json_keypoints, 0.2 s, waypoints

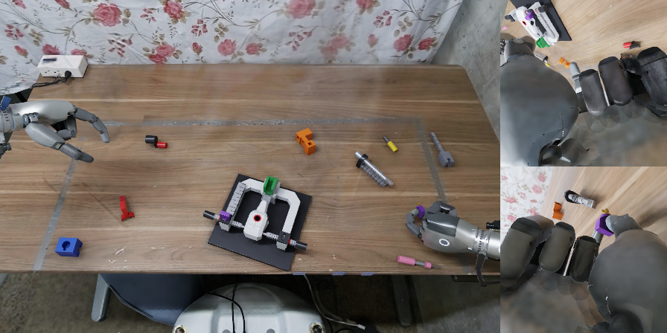R 427 -426 45, 90 2 -44, -4 -99 -11, 7, tips -45 -145 235, -45 -160 233, -18 -133 140, 0 -134 138, 15 -145 126. L 477 321 254, -37 -58 -73, 92 -14 -35, 58, tips -69 130 222, -70 200 222, -27 150 121, -12 153 121, 8 162 108. Camera 32 1 866, 55 -1 -84, -1 -100 0
{"right": {"points": [319.0, -428.1, 98.1, 427.2, -412.7, 46.5, 426.1, -439.9, 43.4], "thumb": [-45.4, -145.2, 234.6], "index": [-44.9, -160.0, 233.4], "middle": [-18.1, -133.4, 139.5], "ring": [0.3, -133.8, 137.7], "little": [15.0, -144.6, 125.8]}, "left": {"points": [521.5, 389.7, 341.4, 513.2, 315.0, 240.2, 441.5, 326.2, 267.5], "thumb": [-68.7, 130.3, 221.7], "index": [-70.2, 200.1, 221.9], "middle": [-27.4, 149.7, 120.9], "ring": [-11.7, 152.8, 120.8], "little": [7.7, 162.3, 108.2]}}

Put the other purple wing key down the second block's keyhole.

{"right": {"points": [318.9, -426.5, 125.1, 426.9, -413.8, 73.5, 426.3, -433.7, 71.3], "index": [-44.9, -159.9, 233.4], "little": [14.9, -144.7, 125.8]}, "left": {"points": [521.4, 389.9, 341.4, 514.5, 315.0, 239.6, 440.1, 326.6, 267.9], "thumb": [-68.7, 130.4, 221.7], "index": [-70.0, 199.7, 221.8], "middle": [-27.4, 149.8, 120.8], "ring": [-11.7, 152.7, 120.9]}}
